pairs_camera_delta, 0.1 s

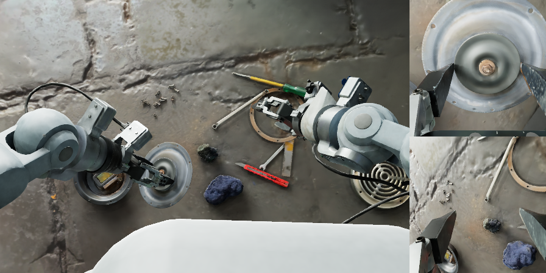R 128 -44 1063, -44 -13 89, 74 50 44, 69. L -91 75 1045, 54 24 81, 67 45 -59, 68. Camera 1192, 0 -24 -97

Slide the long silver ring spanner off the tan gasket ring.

R: position x=+4 y=-15 z=+18 rotation rx=-5.3 ry=+5.7 rz=+4.8 grip=+1 | L: position x=-14 y=+10 z=+12 rotation rx=+0.7 ry=-7.1 rz=+2.4 grip=-40
